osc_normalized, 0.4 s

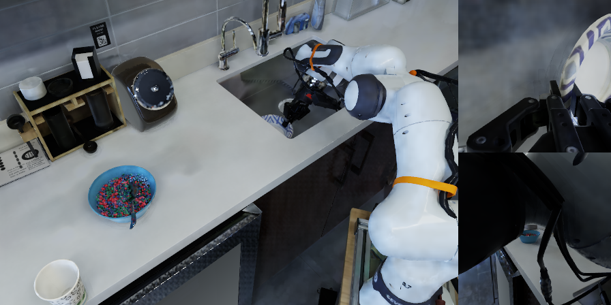R 372 -612 45, 36 37 -86, 58 63 52, 15. Camera 257 466 1022, 21 -65 -73, -95 -31 0

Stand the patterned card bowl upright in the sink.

[0.007, -0.016, 0.056, 0.000, 0.000, 0.000, 0.69]
